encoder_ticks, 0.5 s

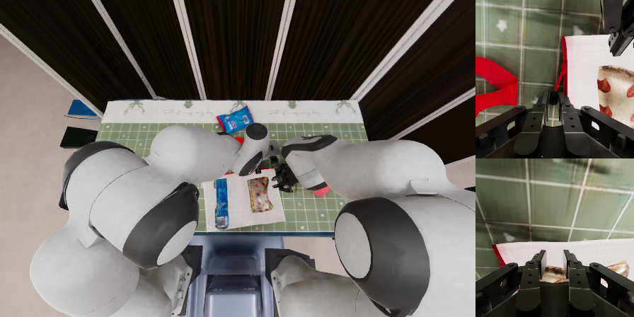R joints 4 12 -4 -151 57 144 -15, 371 -185 26, -8 49 -87, -99 -14 1, 24. L joints -25 28 -12 -126 3 157 1, 451 -98 23, 1 -10 -100, -99 -12 1, 12. Camera 153 -18 855, 37 1 -93, 4 -100 0
2089,2187,2006,331,2693,3681,1879,24,1765,2371,1916,619,2079,3833,2058,12

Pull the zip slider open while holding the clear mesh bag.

2089,2206,2015,337,2716,3700,1856,24,1797,2326,1902,579,2064,3829,2088,0
